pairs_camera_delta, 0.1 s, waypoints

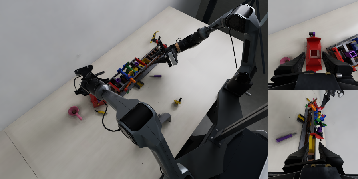R 113 -173 943, -88 38 29, -48 -77 -43, 31. L -205 -10 823, -20 7 98, 91 -37 21, 55. Camera 797, 0 -52 -85

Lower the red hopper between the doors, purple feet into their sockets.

R: position x=+0 y=+0 z=+0 rotation rx=+0.7 ry=+0.3 rz=+0.2 grip=+1 | L: position x=-1 y=-3 z=+12 rotation rx=+0.3 ry=-0.1 rz=+2.1 grip=+1
